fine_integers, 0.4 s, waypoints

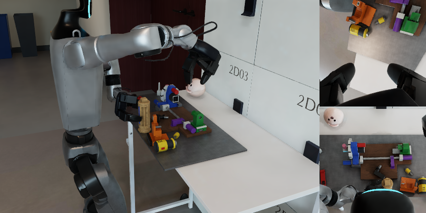R 331 -163 222, -23 -7 -97, 94 26 -24, 48, tips -17 55 129, -18 112 126, -50 44 59. L 203 -17 65, 71 -66 -23, -68 -73 0, 53, tips 13 52 125, 15 115 132, 46 41 54. Camera -90 -920 514, 34 85 -40, 93 -37 1
33106,-16268,22211,-18065,-23807,2930,4782,-1714,5520,12875,-1824,11242,12613,-5024,4394,5854,20347,-1750,6454,20131,-7841,15890,5302,1275,5242,12502,1466,11548,13217,4603,4050,5418

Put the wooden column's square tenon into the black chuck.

33143,-16222,22188,-18025,-23822,2970,5360,-1708,5562,12877,-1800,11148,12603,-5022,4395,5839,20492,-1676,6560,20091,-7845,15965,967,1010,6206,12403,1236,10582,13075,4602,4051,5412
